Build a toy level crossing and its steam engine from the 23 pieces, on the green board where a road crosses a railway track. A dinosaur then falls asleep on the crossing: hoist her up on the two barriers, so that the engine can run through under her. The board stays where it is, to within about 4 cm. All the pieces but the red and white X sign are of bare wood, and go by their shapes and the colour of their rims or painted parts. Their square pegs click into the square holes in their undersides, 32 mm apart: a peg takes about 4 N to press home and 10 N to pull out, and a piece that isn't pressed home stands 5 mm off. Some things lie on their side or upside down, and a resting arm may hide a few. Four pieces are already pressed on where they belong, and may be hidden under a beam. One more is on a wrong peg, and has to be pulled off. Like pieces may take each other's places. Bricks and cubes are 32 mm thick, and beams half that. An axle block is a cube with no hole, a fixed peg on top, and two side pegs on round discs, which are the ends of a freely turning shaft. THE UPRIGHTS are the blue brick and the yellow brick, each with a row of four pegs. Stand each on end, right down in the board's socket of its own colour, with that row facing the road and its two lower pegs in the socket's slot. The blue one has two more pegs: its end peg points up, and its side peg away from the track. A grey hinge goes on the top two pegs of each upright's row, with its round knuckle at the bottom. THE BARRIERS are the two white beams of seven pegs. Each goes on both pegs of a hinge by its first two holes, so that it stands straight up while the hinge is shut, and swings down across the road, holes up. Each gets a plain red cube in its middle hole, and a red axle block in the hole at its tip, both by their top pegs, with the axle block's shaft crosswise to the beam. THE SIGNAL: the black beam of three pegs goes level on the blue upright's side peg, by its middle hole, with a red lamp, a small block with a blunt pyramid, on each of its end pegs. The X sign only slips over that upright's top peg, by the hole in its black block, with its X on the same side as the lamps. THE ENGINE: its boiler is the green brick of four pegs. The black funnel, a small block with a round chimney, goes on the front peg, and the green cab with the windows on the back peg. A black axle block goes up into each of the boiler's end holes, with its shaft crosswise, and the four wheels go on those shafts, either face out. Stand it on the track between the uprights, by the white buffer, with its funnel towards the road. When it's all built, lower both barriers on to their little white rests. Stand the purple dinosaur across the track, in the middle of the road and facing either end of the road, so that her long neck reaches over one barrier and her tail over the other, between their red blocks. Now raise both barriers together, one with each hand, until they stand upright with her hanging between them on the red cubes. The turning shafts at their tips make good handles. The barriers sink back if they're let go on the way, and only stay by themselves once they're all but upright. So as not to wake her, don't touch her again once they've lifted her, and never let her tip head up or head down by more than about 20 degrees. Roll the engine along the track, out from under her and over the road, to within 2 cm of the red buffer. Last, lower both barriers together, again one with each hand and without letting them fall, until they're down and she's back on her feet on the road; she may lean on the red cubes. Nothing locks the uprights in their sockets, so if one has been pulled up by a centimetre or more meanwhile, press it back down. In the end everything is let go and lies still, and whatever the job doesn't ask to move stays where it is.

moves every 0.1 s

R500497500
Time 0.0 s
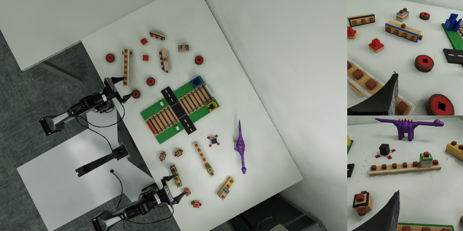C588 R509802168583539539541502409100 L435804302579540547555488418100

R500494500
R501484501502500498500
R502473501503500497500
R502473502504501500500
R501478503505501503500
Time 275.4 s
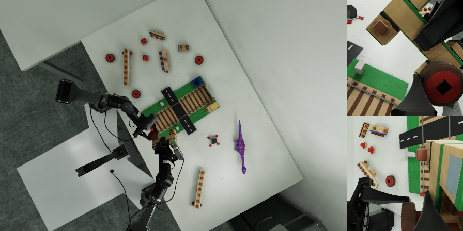C588 R488787229495569572539568437031 L472785234553554434441468426051

L500506502
L500506502
L500505501
L500505501
L500504501
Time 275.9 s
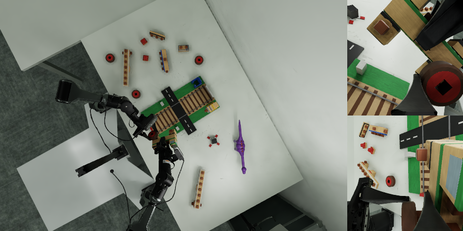C588 R488787229495569572539568437031 L472785234553554435441469425051

L499504501
L499503500
L499503500
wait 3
L498497503
L496493506
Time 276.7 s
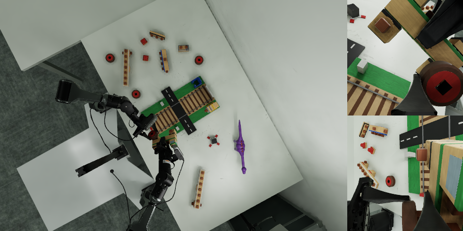C588 R488787229495569572539568437031 L472786234553555436441470425051

L495492508499501501490
L494489506
R503503497 L493490505497504500490
R504504497 L492490504496505499490
R504504496 L491491503495507499490
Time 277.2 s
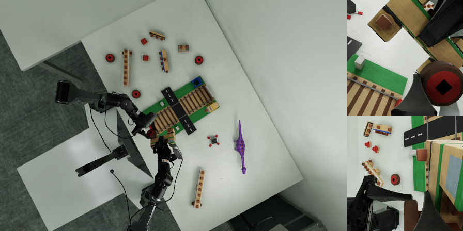C588 R486785230493568573537570439031 L470785236550554433440465428051

R505504496 L489493502495508499490
R505504497 L488494500494508499490
R500506498 L491490499493508499490
R497507498 L494486499492507498490
R497506498 L495485500492506497490
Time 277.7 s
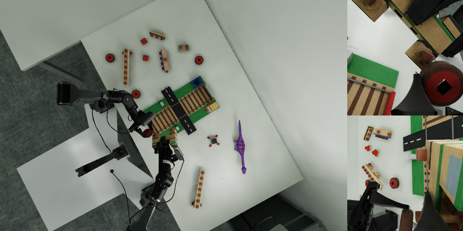C588 R488785230496567574538569439031 L465786236540552425434459436051

R497506498 L497486500494504497490
R497505499 L500486499496502497490
R497505499 L503487500497500497490
R497505499 L504487500497500496490
R498504499 L504487500497500496490
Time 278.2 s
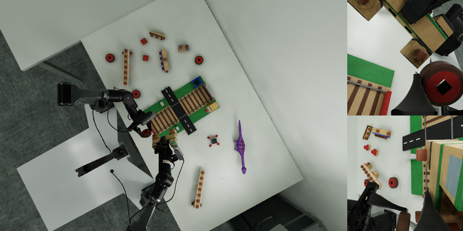C588 R488785230496568573538569438031 L464786236538550422433458439051

R498503499 L504487500497500496490
R498502499 L503489500498499497490
R499501499 L503491500
L502493501
L502494501
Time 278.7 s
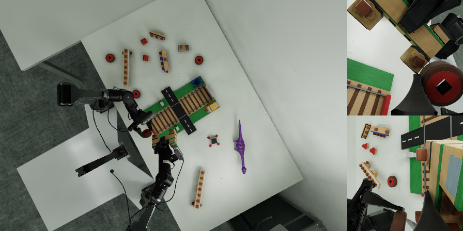C588 R487786230495569573538568438031 L465784236540548422432458440051

L501496500
L500498500
hold
hold
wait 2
L509502501499498503490
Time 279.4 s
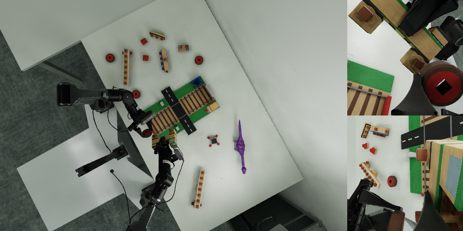C588 R487786229495569573538568438031 L465783236540547422432458440051

L517503503498495505490
L516503503498495504490
L516506502498495505490
L516507502498494506490
L515508501498494506490
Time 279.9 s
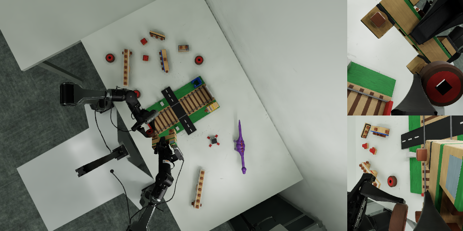C588 R487786229495569573538568438031 L470783237542547422437453438051

L513509501499495505490
L509508500500497503490
L507506501
L505505501
L505505501
L504506501
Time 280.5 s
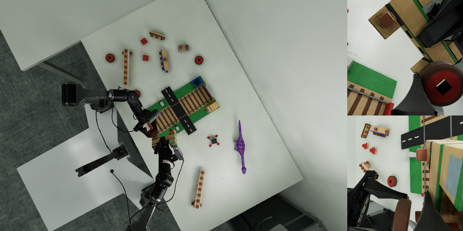C588 R487786229495569573538568438031 L472784237543547423440450437051

L504505501
L504506500
L503506498
L502505497
L501505497
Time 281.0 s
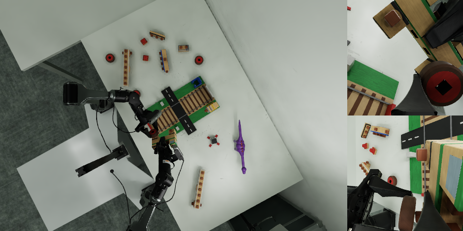C588 R487786229495569573538568438031 L473785236543547423442450436051

L500504498
L499504499
L498503499
L497502498
L496503497
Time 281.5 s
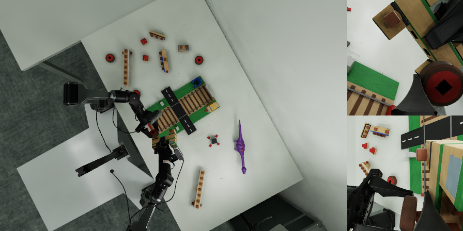C588 R487786229495569572539568438031 L473786236543548423442450436051

L496502496
L495502496
L495501496
L494501495
L494500495
